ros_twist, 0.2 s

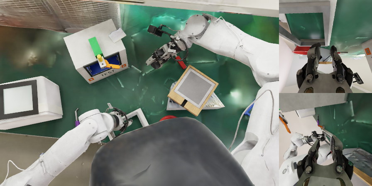R 456 -159 177, -8 82 -57, 0 -57 -82, 37. L 280 23 81, 4 -42 -91, 99 11 -1, 30. Camera 179 -8 1038, 19 -7 -98, -34 -94 0

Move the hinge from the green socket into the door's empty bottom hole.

right_twist: {linear: {x: 0.006, y: 0.054, z: 0.067}, angular: {x: 0.39, y: -0.04, z: -0.07}}
right_gripper: {position: 0.036}
left_twist: {linear: {x: 0.000, y: 0.000, z: 0.000}, angular: {x: 0.00, y: 0.00, z: 0.00}}
left_gripper: {position: 0.030}
